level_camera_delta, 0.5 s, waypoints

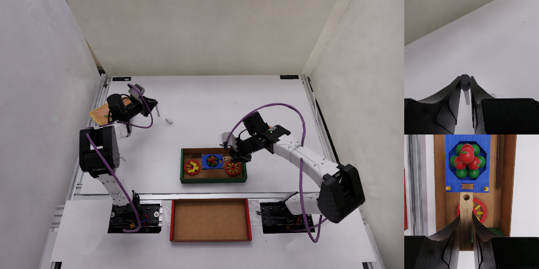R 110 834 377, -68 73 -3, -3 1 100, 14. L -232 806 658, 66 11 74, 75 0 -66, 15. Camera 937, -1 86 51, 100 1 0

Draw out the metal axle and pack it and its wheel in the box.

R500499500500500500486 L499500499499500499485
